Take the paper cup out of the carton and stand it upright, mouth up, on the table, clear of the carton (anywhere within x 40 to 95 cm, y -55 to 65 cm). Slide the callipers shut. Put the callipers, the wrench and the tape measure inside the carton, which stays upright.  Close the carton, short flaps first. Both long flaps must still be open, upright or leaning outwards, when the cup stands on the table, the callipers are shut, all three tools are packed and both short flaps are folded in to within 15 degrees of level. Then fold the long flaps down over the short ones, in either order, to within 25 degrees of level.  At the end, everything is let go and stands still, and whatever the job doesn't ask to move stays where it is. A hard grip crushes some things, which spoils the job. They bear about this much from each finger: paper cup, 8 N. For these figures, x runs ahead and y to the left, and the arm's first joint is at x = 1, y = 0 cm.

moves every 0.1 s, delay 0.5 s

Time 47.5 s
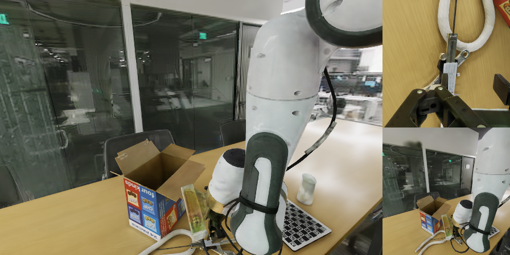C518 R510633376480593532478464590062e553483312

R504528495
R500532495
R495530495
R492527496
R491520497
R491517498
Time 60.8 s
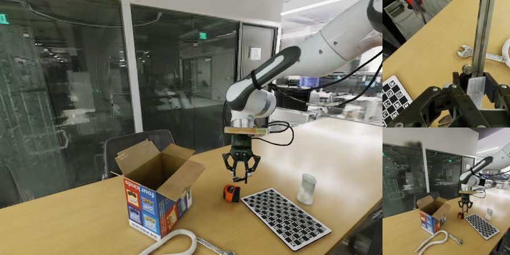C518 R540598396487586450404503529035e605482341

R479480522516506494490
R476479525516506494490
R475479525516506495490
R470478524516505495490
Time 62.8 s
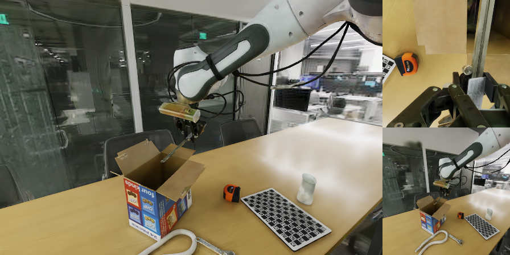C518 R494572429500597525414487549035e580480333

R472494501504503497490
R476494502504503497490
R479495502503503497490
R481495500503503497490
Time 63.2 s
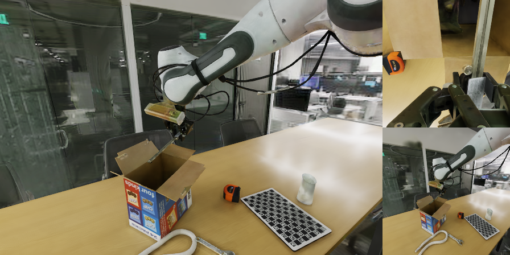C518 R483571430501595532415484550035e572484333

R484496499502503497490
R486496498502502498490
R488496498501502498490
R489496497501502498490
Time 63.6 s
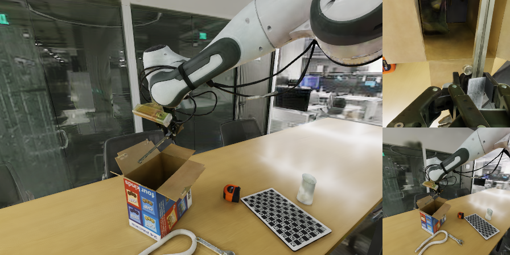C518 R476570431503593536416483551035e567488333

R489495497501502497490
R491496496501502498490
R493497496
R496497495
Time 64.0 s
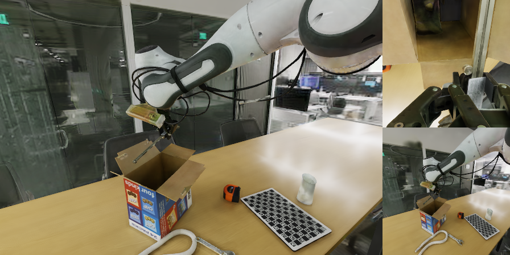C518 R472569432504592539416482551035e563491333

R499497495
R500497495
R499497494
R499497495
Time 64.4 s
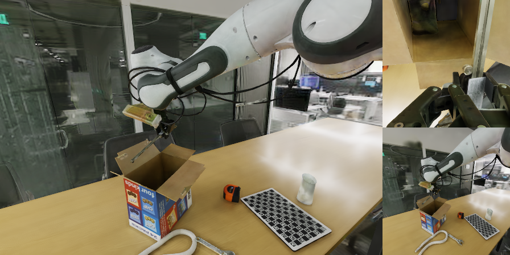C518 R469569432504592540416481551035e561493333

R498498496
hold
hold
R501501501
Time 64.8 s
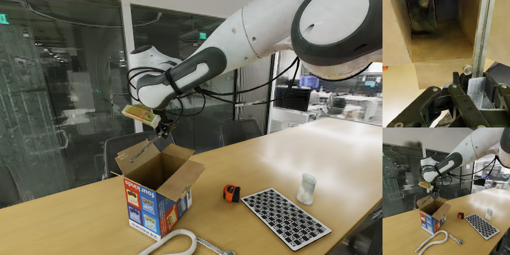C518 R469568432505592540417482552035e561494333

R501501501
hold
hold
hold
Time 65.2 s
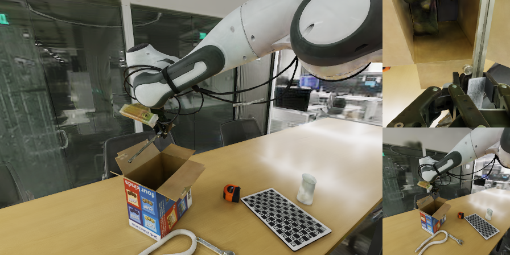C518 R469568431506592540417483552035e560494332

hold
R498515500506499496490
R496529499511499491490
R495531498511499491490
R494541495508499494490
R496543497505499497490
R499539501504499499490
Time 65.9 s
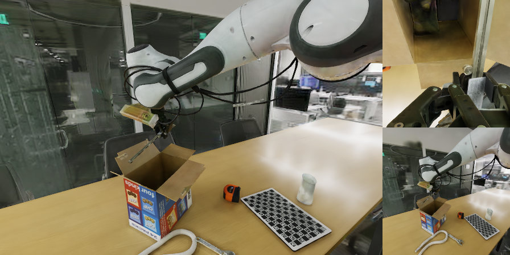C518 R469568432507591541417483552035e559495332

R501542503
R501545502
R500540500
R500543498500499502490
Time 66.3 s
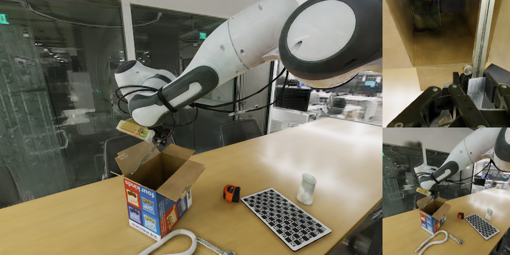C518 R468579431515586549415486551035e555499332

R499544498
R499540498
R499542498499498502490
R498544499499498502490
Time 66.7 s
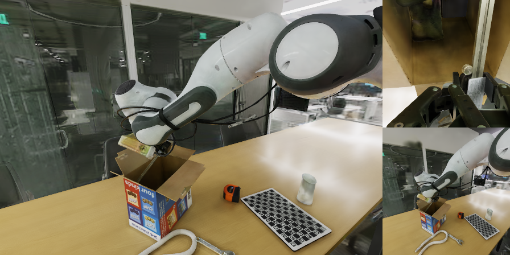C518 R468591432516585551415486551035e553504333

R497536500499499503490
R497536501498499504490
R496535502497499505490
R496526503498499504490
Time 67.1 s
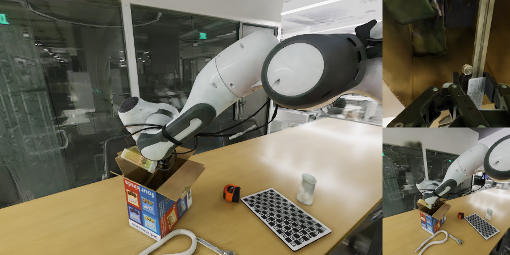C518 R469604431516585550415486551035e552509334

R496526503497499505490
R496525503497499505490
R496524503496500505490
R496526500495500505490
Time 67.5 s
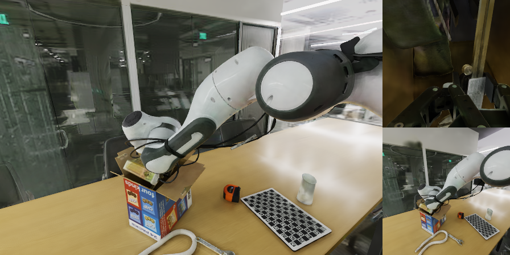C518 R469615431515586548415486551035e551514336

R495526498495499505490
R496525497494499505490
R497523496494499505490
R497518496494499505490
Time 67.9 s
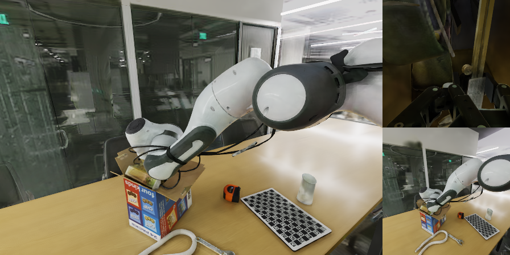C518 R469621432513587548415485551035e551518337

R496516495494499505490
R497516495494499504490
R496517495494499504490
R496515495494498504490
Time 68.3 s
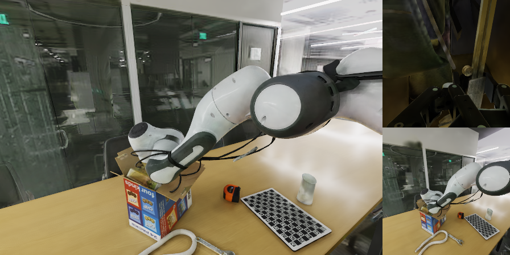C518 R469625433512588547416484551035e551522338

R496513495495498504490
R496510495495498504490
R497508495495498503514
R497507495495498503510
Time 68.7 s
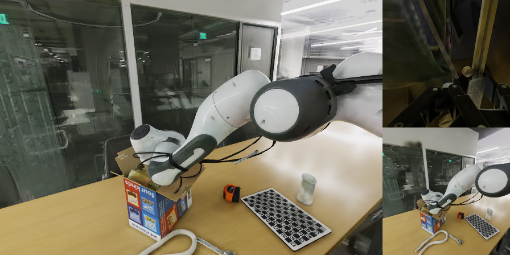C518 R469628433511588545416484552035e551524339

R497507495495498503510
R498505496496498502505
R499504498497499501500
R501503499
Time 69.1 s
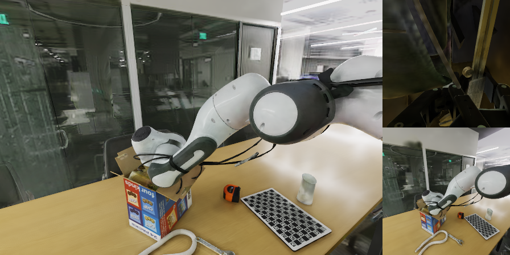C518 R469629433510589545416483552035e551525339

hold
hold
hold
hold
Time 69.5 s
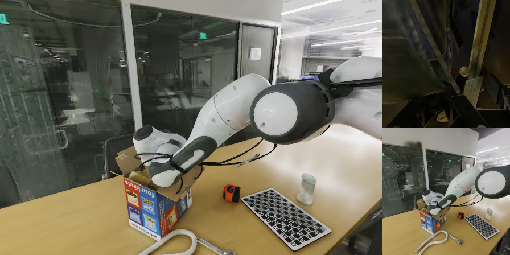C518 R468631432508591542416483552045e551525339

hold
hold
hold
hold
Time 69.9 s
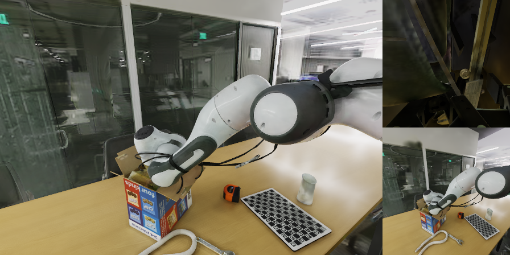C518 R468631432507591541416483552045e552525340

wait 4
R502483499
R505467498
R506445498
R508428495
R509415491
R510410486
R512411483
R513413482
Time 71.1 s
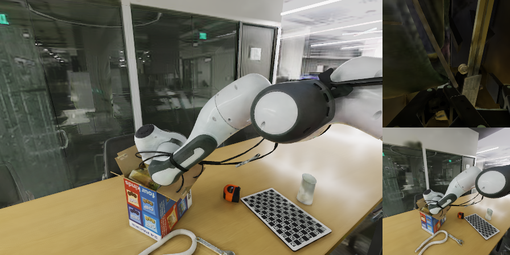C518 R468627433507591542416483551045e553522340

R522422476497494497500
R531430471495488496500
R541449466494482495500
R549464462493478494500
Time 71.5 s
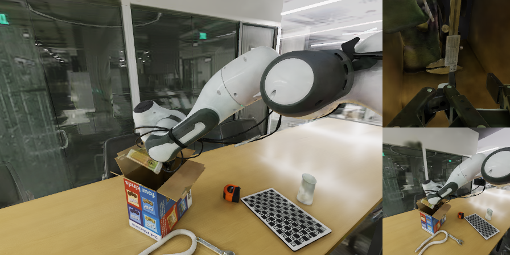C518 R468602435506590543416482551045e556510338

R552478459493476494500
R551486457493475495500
R550490456493474495500
R549490455493474495500
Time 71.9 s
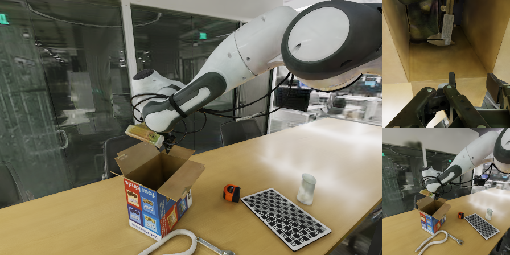C518 R472581432504591541411485542045e563495335

R548491454494474495500e536455463
R546492453495474496500e533458460
R544496450495475496491
R542500448496476496491
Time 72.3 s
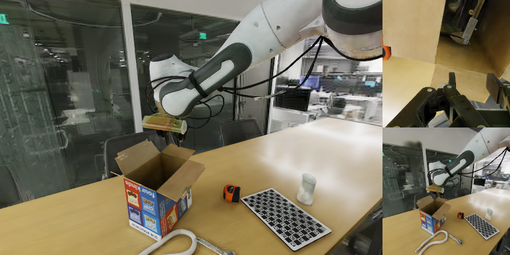C518 R484576425499594533402493519045e575482332

R533500458497482497492
R530504458498484497500
R527507457498483497500
R524508458498485497500
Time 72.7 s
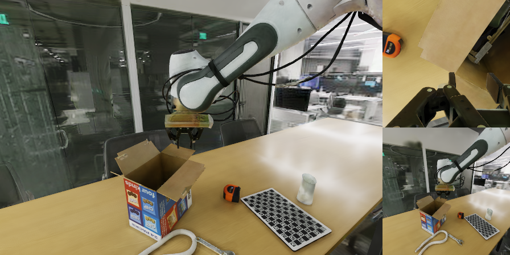C518 R495576415495597525400498491044e584473326

R525509456498484497500
R526510456498484497500
R526510458498484498500
R527512457499484497500
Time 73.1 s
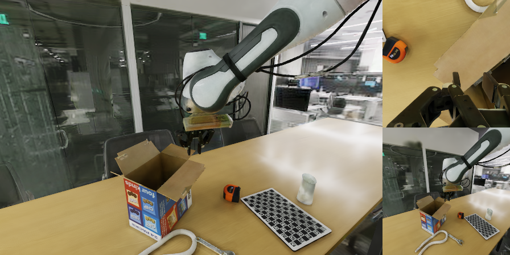C518 R503578404494598518404500471036e589467320

R527514457499484497500
R525514459499485497500
R523520464499485497500
R522525468499485497500
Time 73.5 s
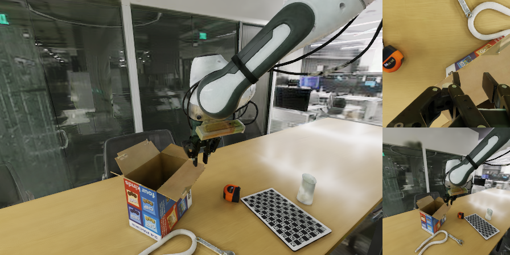C518 R508583393494599512411500454036e591464315

R520531471499485498500
R515523479500490499500
R509528487500492499500
R505534493501493499500
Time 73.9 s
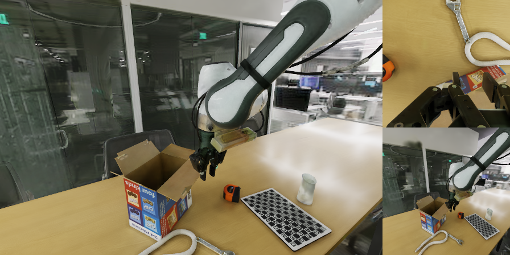C518 R514590381496600507421501438036e592462311

R503543497501492499500
R502538498500494500500
R499541498500495500500
R496542499500495500500
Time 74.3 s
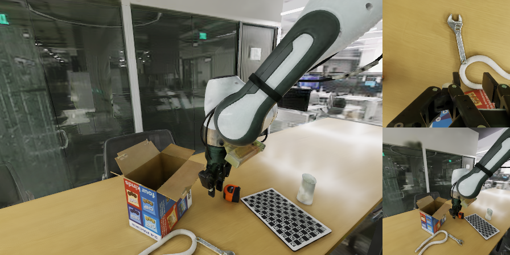C518 R518598374497600503430500429036e592463313

R494543501501495499500
R492536502501497499500
R492533503501498500500
R492529504501498500500
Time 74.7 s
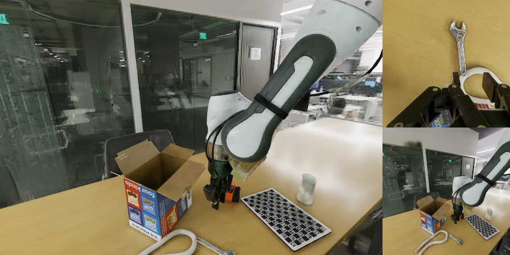C518 R521610373498600501437500422036e592466320

R493525505e484516514
R493521504502499500500e485514511
R493517504
R493513503502498500500
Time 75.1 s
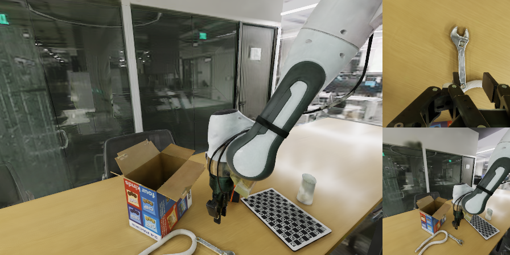C518 R521622372499600499442499418036e590472328

R494511504
R495509504
R495509504503499500500
R495509504503498500500
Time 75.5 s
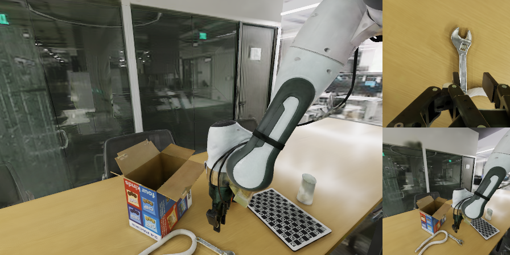C518 R521629372500600498444498417036e587477333

R495507503503499500500
R495504503
R495501503
R495500504
